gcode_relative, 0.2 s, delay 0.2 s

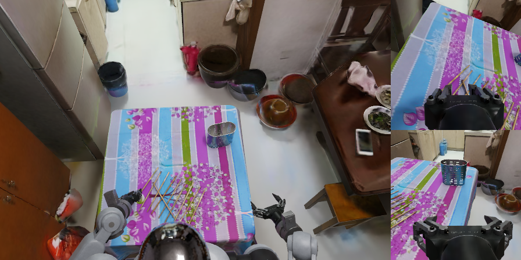R 294 -346 206, 77 20 -60, 26 -97 1, 102. L 372 208 169, 61 -15 -78, 15 -94 30, 37. Camera -29 -36 1408, 49 -3 -87, -7 -100 0

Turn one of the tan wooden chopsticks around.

T2 G91 G1 X4.2 Y-24.9 Z-30.5 A6.3 B14.9 C6.9 S15.8
